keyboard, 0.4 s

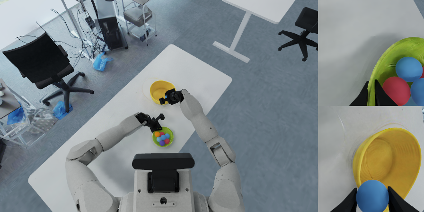R 58 1154 684, -40 83 39, -34 -52 78, 38. L 9 1281 493, 63 78 -5, 33 -32 -89, 7. Camera 1322, 0 88 47, 100 0 0

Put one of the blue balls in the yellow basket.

R> a18 f7 w46 k1 e8 j5 x5 L> x7
